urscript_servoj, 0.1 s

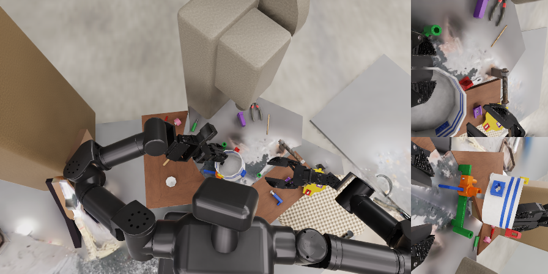R joints 92 -83 -52 -118 -34 -27 33, 282 -199 145, 19 87 -45, 97 -12 19, 52. L joints -62 54 -61 -130 105 57 19, 334 -5 195, 17 -68 -72, -85 -47 24, 3. Camera 20 58 1302, 32 1 -95, 6 -100 1
servoj([1.6101, -1.4430, -0.9155, -2.0563, -0.5945, -0.4708, 0.5793]) # right
rq_move(94) # right
servoj([-1.0754, 0.9491, -1.0599, -2.2745, 1.8244, 0.9930, 0.3392]) # left
rq_move(245) # left

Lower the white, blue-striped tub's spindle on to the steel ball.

servoj([1.5690, -1.4941, -1.0083, -2.1234, -0.7304, -0.1337, 0.7382]) # right
rq_move(85) # right
servoj([-1.2510, 0.8373, -1.1159, -2.2423, 2.0656, 1.2013, 0.6607]) # left
rq_move(255) # left
